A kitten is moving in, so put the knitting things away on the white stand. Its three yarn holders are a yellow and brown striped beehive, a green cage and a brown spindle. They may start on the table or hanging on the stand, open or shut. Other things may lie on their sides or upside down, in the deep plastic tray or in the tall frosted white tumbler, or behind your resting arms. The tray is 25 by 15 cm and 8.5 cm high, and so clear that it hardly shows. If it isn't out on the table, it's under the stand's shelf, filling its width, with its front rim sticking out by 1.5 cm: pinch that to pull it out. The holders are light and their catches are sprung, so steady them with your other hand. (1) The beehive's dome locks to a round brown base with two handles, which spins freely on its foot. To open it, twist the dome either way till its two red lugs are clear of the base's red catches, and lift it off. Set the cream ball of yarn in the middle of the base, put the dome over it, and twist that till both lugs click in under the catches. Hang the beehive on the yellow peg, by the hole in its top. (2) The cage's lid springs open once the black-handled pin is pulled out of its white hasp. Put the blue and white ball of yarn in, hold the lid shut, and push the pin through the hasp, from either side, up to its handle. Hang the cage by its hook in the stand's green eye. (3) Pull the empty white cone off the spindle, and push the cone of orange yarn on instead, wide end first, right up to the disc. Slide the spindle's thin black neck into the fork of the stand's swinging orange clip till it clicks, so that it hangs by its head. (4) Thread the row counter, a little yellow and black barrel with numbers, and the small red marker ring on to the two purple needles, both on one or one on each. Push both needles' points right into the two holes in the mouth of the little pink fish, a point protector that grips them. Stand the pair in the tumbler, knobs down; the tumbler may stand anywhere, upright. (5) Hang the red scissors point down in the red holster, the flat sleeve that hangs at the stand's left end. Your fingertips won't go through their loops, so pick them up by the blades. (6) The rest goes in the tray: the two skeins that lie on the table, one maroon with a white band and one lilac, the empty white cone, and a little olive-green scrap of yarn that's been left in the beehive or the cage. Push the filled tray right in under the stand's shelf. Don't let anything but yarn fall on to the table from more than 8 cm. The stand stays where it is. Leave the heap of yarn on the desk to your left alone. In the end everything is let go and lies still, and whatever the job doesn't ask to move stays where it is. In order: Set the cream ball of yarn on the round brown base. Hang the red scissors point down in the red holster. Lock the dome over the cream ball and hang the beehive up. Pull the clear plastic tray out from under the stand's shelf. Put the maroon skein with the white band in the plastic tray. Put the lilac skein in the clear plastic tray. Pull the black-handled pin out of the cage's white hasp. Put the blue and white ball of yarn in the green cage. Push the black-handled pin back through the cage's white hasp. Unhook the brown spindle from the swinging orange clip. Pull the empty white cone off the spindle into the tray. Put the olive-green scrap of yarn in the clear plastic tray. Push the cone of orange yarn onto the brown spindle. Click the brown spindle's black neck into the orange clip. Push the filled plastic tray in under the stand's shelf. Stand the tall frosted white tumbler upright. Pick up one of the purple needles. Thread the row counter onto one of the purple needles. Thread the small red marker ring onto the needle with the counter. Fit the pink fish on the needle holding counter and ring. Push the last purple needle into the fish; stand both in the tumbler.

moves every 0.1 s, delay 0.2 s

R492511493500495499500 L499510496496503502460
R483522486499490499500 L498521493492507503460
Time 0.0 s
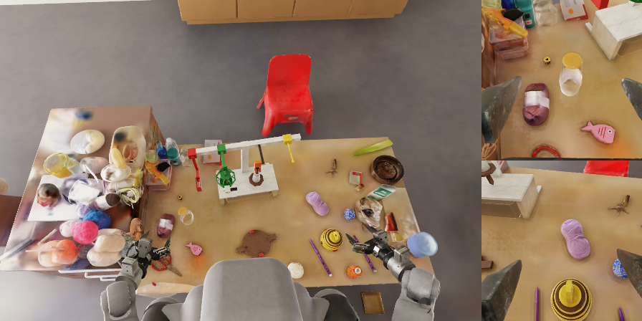C563 R615795325465559572591502542089e602754187 L420792319518557580597502477088e431755173

R480529482497489499500 L498526491490508503465e460483503
R489518489498493499500 L498517494494505502484e472484500
R488518489499493499500 L499517493494505503494
R483523486499490498500 L498522491492507503500
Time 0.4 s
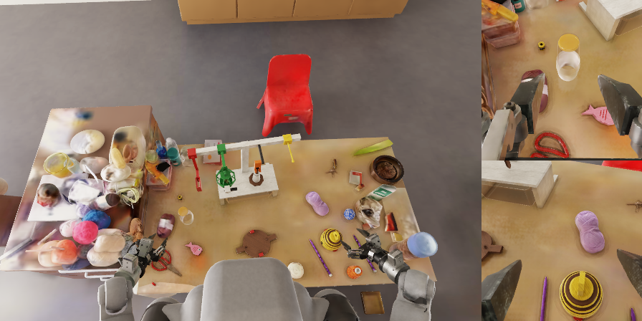C563 R609803320457561567585501553089e603752187 L420799317522566572595503468045e421751174

R479529482498488499500 L498526490490508503500
R488517489498493500500 L497517494494504502500e473485506
R489518489498494500500 L498516494494505502500e471482507
R484523486499490498500 L498523490491508504500
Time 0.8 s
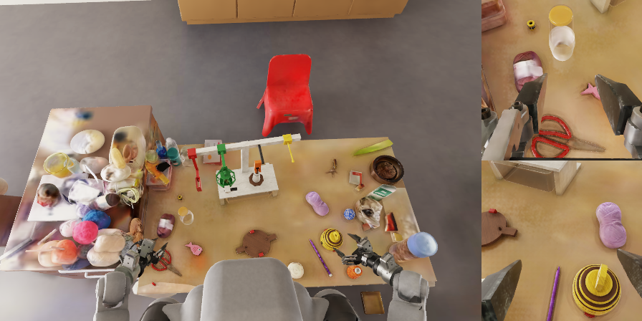C563 R603811315450562560577500564089e604751187 L419807315525573563591503459044e410747177

R479528482498488498500 L497526490490508504500
R487517489499493500500 L499516494494504502500
R488517489499493500500 L498515494494505502500e476485513
R484523486499490498500 L498521492492507503500e466479520
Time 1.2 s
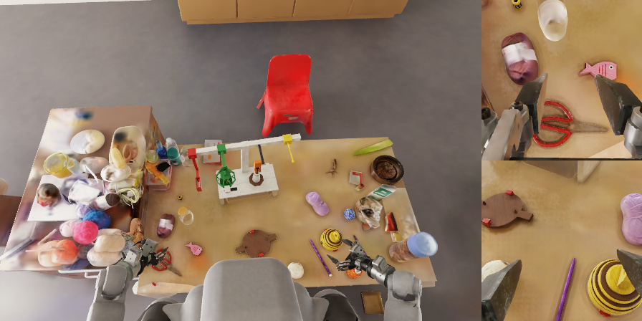C563 R596819310444564553568500573089e606751188 L419815311527581552587503451044e399741183

R479527483498488498500 L496526490490508505500
R487516490499493500500 L498517492493505503500
R488516490499493500500e510496506 L498516494494505502500
R484522487499490499500e512496508 L498522492492507503500
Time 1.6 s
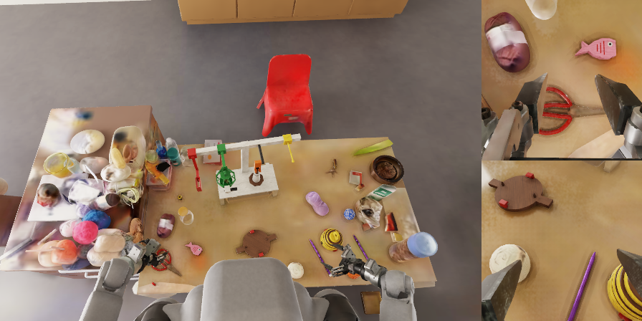C563 R590828305439566544558499581089e608751189 L418823308527587541582501442044e388735191

R480528482498488498500 L496525491491508504500e469480534
R487517489498493499500 L498515494494504502500e477480524
R487516490499493499500 L497516492493505503500
R484522487499490498500 L498522490491507503500
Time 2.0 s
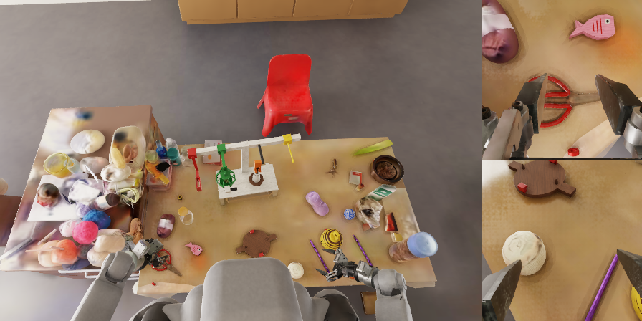C563 R583836300435567535547500588089e611751192 L418830306527592530576499435044e380730201

R479527484499488499500 L496525491491508504500
R487516491499493500500 L497516494494505503500e483483531
R488516491499493500500 L497515495494505502500e482479537
R485521487499490498500 L496520492492507503500
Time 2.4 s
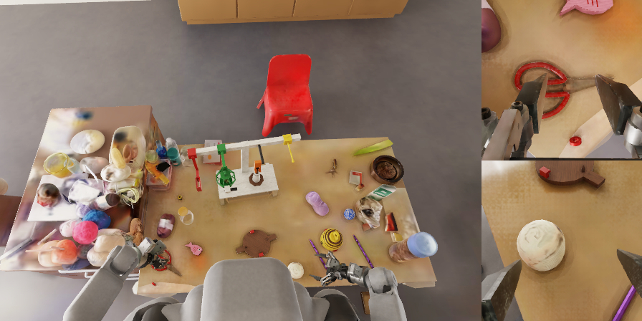C563 R577844295432569526535500594089e613752195 L417838303525595517570494429044e373726214

R482523485499490499500 L494522491492507504500
R486515491499493500500 L497515495494505503500
R495508496499497500500 L500507500502524503500e495494518
L500502502509545502500e493482519
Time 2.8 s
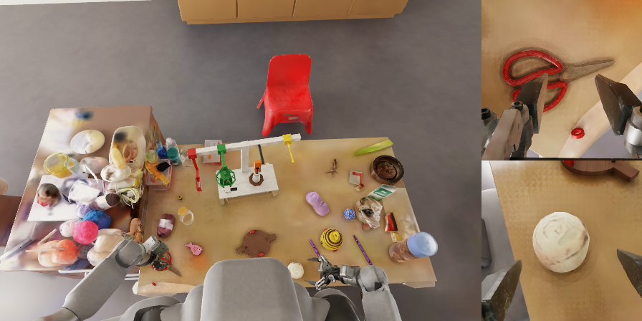C563 R571852290431570516524501597089e613755198 L416846299521598504564490424044e369722225

L498500498510551503500
L500501497510550503500
L501500497510550503500
L501499498509551503500
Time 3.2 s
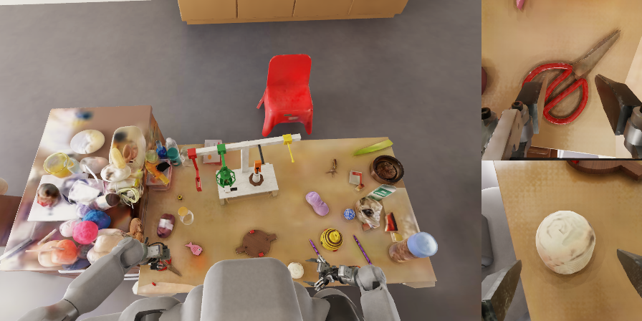C563 R571852290431570516523501597089e614755199 L416846299520598505497506400044e368719230

L501507496502531502500
L500513495496510502500
L499514496495504502500
L499507500497502501500e505520497
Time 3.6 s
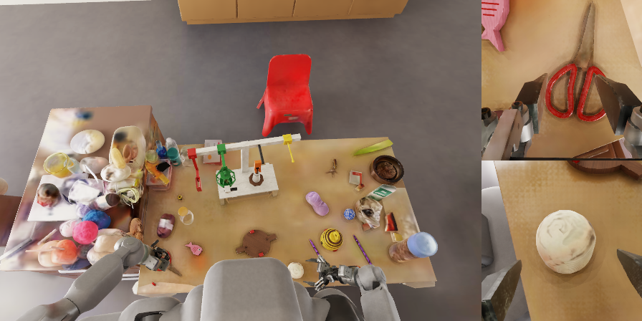C563 R571853290431570516523501597089e614755199 L416849297518598499450508414044e368722231

L499506500498501501500
L498507499498502501500
L500507498497502500500
L499507499498502501500
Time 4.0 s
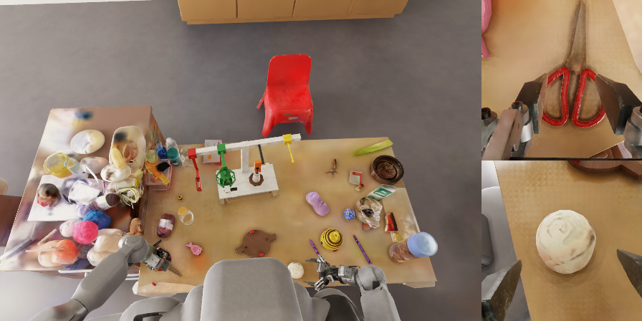C563 R571853290431570516523501597089e614755199 L416852296516598494447504415044e370730230

L499506499498502501500
L500506498498502501500
L499506499498502501500
L500504499
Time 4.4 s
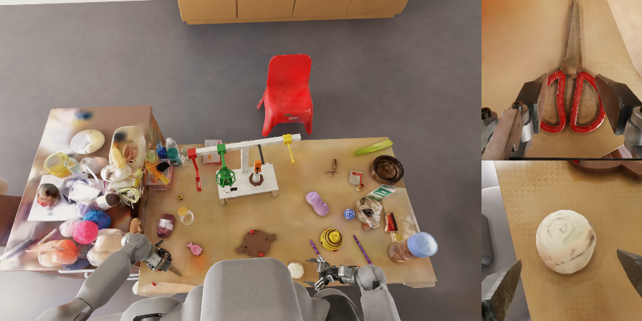C563 R571853290431570516523501597089e614755199 L415854295515598491445500417044e371734230

hold
hold
hold
hold
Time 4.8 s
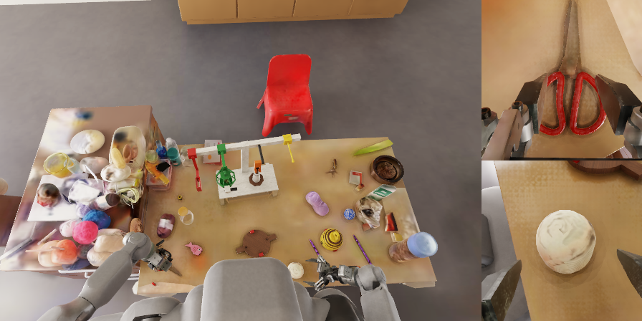C563 R571853290431570516523501597089e613756199 L415855295514598489444499417044e373738231

R494505501 L502513498500501500500
R490510502 L504523497500502500500
R488510502 L506524495499502499500
R490508502 L504519498
R493505502 L501512499500501500500
R493506502 L501507499
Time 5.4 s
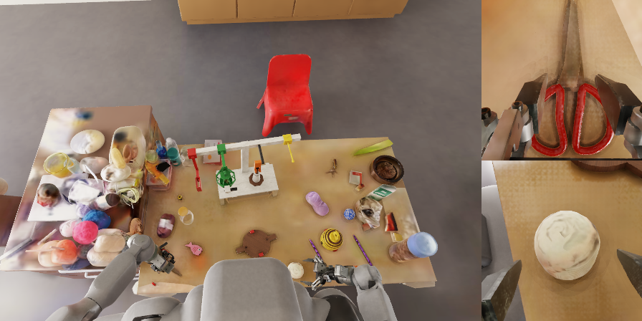C563 R568856290431571515522501598089e612758200 L417864294514598489442499419044e375742231

R492507501 L500504501
R492507501 L501503501
R494506501 L501502500
R495505501 L501502500
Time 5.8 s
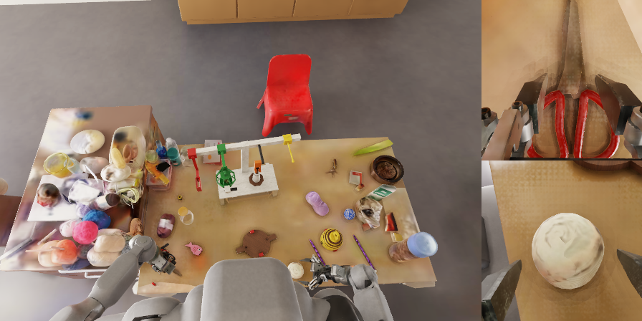C563 R565859291431571515522501598089e611759201 L417866293514598488441499419044e376745231

R494504501 L501502500
R494504501 L501502500
R494504502 L501502500
R496503501
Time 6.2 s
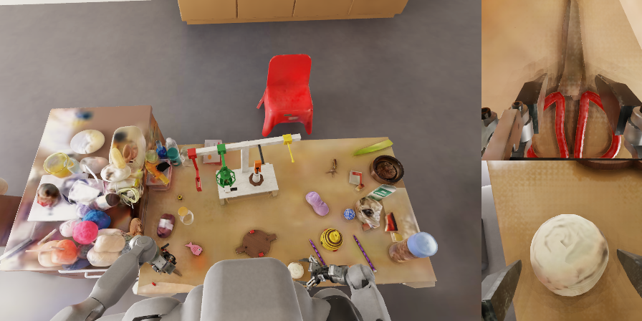C563 R563860291431571515522500598089e610761201 L417867293514598488441499419044e376745231

R498501501
hold
hold
hold
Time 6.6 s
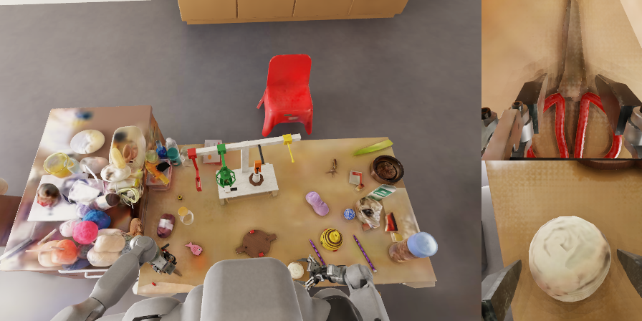C563 R563861291431570515522501598089e610761202 L418867293514598489441499419044e376745231

R499501500500500499471 L500501500500500500460
R499500500500500499471 L500501500500500500460
R498499500500500500479 L500500500500500500467
R499499500500500500493 L500500500500500500474
L500500500500500500474
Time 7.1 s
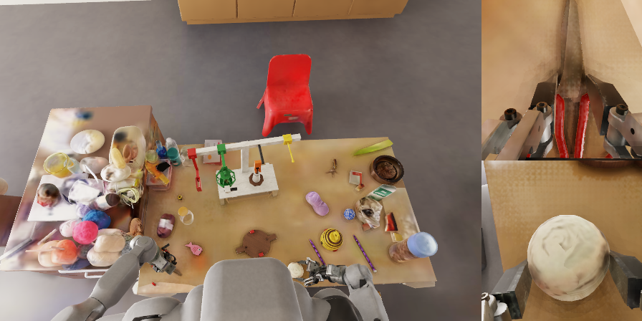C563 R563861291431571515522500597064e610761202 L418867293514598488441499419026e376746231

L500500500500500500474
hold
R499500499500500501507
hold
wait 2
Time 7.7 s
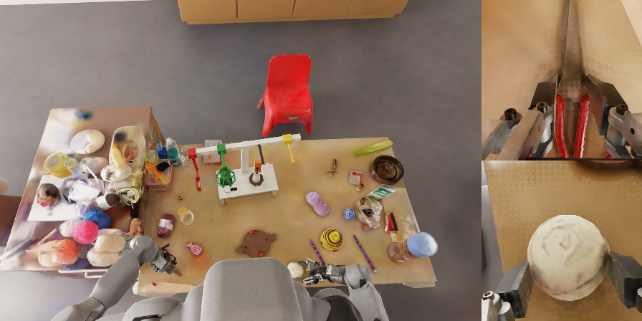C563 R562861291431571516522500597063e610761201 L418867293514598488441499419026e376745231

hold
R491483506 L502478506503500499490
R481466512 L504457512506501498490
R474470520 L507457521509503497490
R472484521502498499500 L512469523510503495490
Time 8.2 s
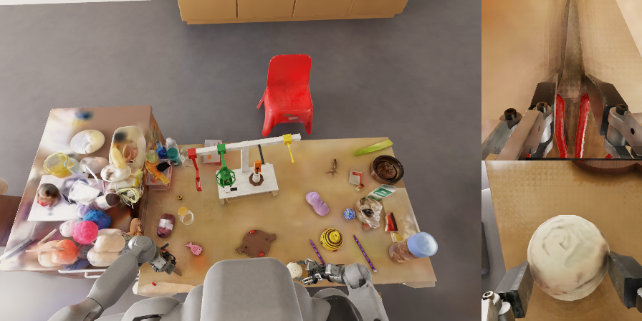C563 R558855293431571515523502597063e609762202 L418859295515598492441503419026e374740230

R469491522 L512474522510503495490
R477492516 L506482514506502497490
R477493516 L507482514506502497490
R473494518500499500500 L508478519509502496490
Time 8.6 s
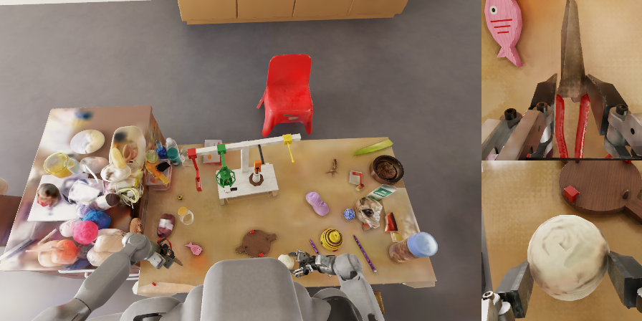C563 R548851301431571515522501598063e608766206 L422848305522597505439518423026e370729230

R467490523 L509473523510503495490
R478492517 L506482513506502497490
R477493516501498501500 L506482514507502497490
R473494518 L509478519509503496490
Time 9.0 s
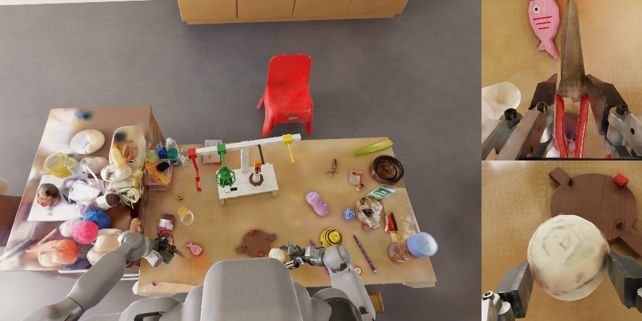C563 R539849307431571514521501598063e606770211 L425840312528595515438529427026e368722231

R468491523 L509474523510503496490e497482501
R478493515 L507482514506502497490
R477494515 L506482514506502497490
R474496518501499500500 L509477520509502496490
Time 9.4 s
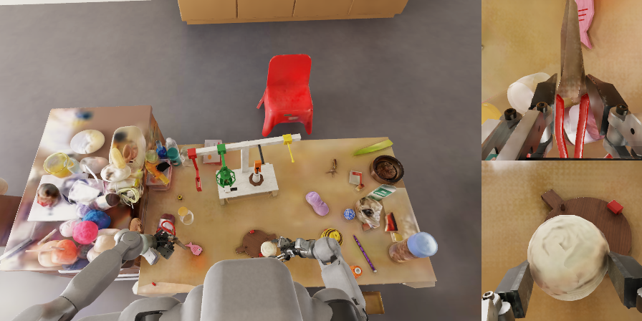C563 R529847314431571513519501598063e603776218 L428832319534591525438541433026e367716232

R467494522 L509474523511503496490
R479496516 L506484513507502497490
R488512509 L506483513506502497490
R495529505 L509477520508502496490
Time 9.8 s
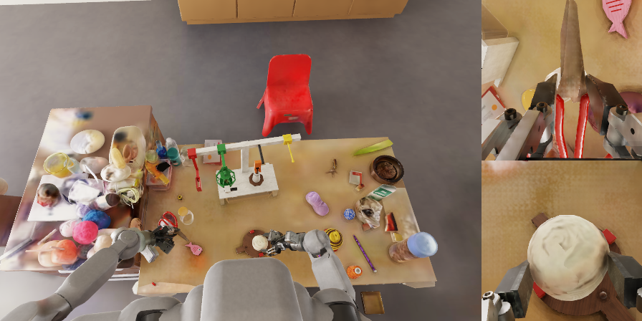C563 R519845321430570513518500598063e598780224 L432823327540585535439553441026e366709233

R494536503 L509473524510503496490
R496522502 L506483515507502498490
R498508501 L505483515507501498490
R500500502 L509476520509502496490
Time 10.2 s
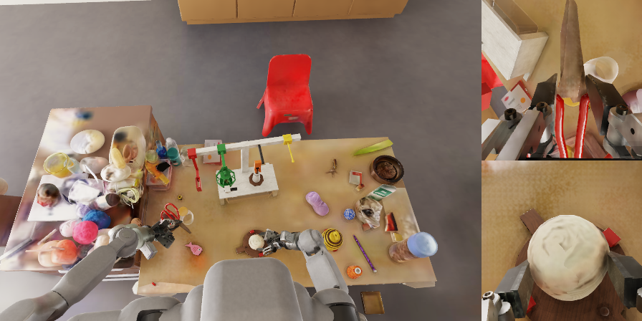C563 R517857322430571513518501598063e595782227 L435814335546577544441564450026e366706235

R500500502 L509473523510503495490
L505483516507502497490
L504483517507501497490
L508476521509502496490
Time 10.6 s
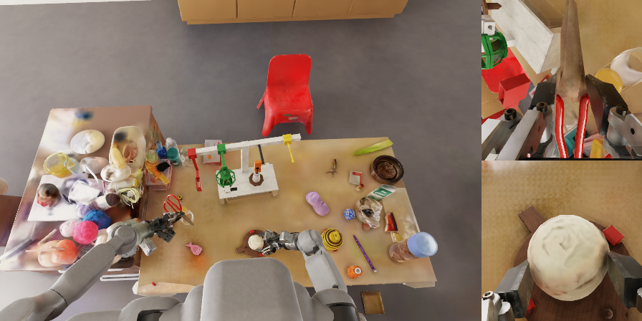C563 R517857322430571513519501598063e595783227 L438807342551570550443571459026e366706235

L508472526511502496490
L505482517507501497490
L505482516507501497490
L508476521510502496490
